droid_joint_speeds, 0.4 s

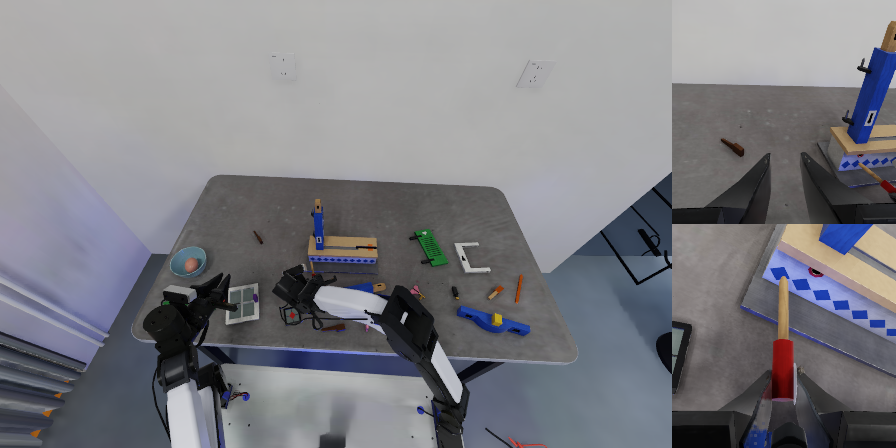R joints 64 125 92 -34 42 29, 324 77 69, 71 -5 -70, 28 -90 35, 12. L joints 29 16 20 -15 41 0, 234 300 232, 96 -21 -17, -19 -97 13, 19. Camera -105 -5 890, 64 3 -77, 5 -100 1

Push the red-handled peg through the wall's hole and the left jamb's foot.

[0.01, 0.28, 0.35, -0.40, 0.14, 0.54, 1.00, -0.05, -0.17, 0.04, -0.17, -0.39, -0.30, 0.78]
